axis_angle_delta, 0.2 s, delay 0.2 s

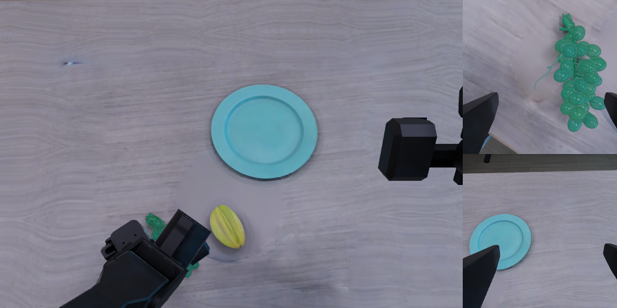R 354 -245 399, 75 0 -66, 0 -100 -1, 86. L 246 142 97, 31 17 -94, 57 -82 3, 86. Camera 142 5 797, 41 0 -91, -1 -100 0

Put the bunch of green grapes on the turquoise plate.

right rotation: -0.24 -0.71 0.66 0.1
left position: 1.3 -2.8 -0.3; rotation: -0.03 -0.33 -0.94 10.5
